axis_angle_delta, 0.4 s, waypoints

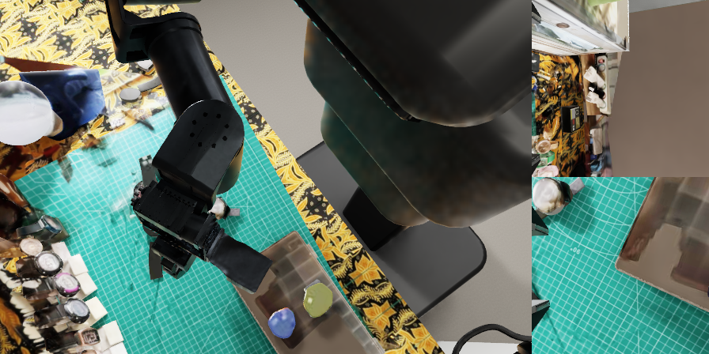R 250 -95 74, 6 -4 -100, 91 41 4, 60. L 262 234 294, 96 -13 -23, -14 -99 -1, 107. Camera 227 83 830, -18 -26 -95, -82 58 0

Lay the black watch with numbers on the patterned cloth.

right position: 2.4 -7.8 0.1; rotation: 0.09 0.08 -0.99 28.8; gripper: 6.0
